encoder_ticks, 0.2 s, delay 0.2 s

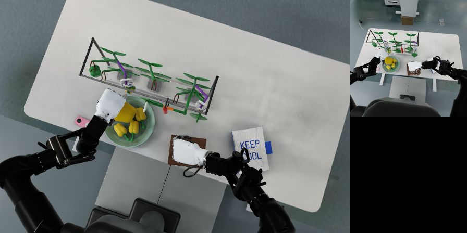R joints 85 -18 -22 74 -131 -23 26, 358 -26 95, 1 1 -100, -24 97 1, 23, tips -26 117 185, -32 166 206, -38 125 157, -59 130 148, -79 136 140. L joints -34 42 -35 -100 107 -25 39, 416 262 97, 0 -9 -100, 100 -8 0, 88, tips 8 91 194, 5 210 194, 23 127 151, 45 133 146, 66 138 140. Camera 279 -9 1560, 12 5 -99, 35 -94 0
3011,1839,1792,2885,557,1781,2339,23,-26,117,185,-32,166,206,-38,125,157,-59,130,148,-79,136,140,1666,2524,1652,906,3269,1768,2490,88,8,91,194,5,210,194,23,127,151,45,133,146,66,138,140

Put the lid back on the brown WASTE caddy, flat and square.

3018,1850,1767,2873,577,1761,2333,34,-26,117,185,-32,168,206,-38,125,157,-59,130,148,-79,136,140,1666,2524,1652,906,3269,1768,2490,93,8,91,195,5,209,195,23,127,151,45,133,146,66,138,140
